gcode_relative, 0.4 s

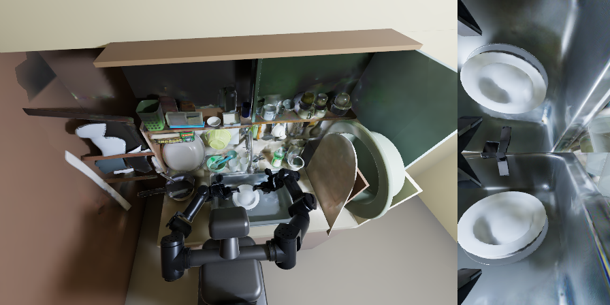R 460 -240 111, 0 62 -79, 0 -79 -62, 107. L 448 -71 115, 10 -62 -78, 10 -77 63, 107. Camera -126 0 1343, 63 -3 -78, -7 -100 -1

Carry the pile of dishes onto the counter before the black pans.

T2 G91 G1 X0.0 Y0.3 Z-1.6 A0.0 B0.2 C0.1 S106.6
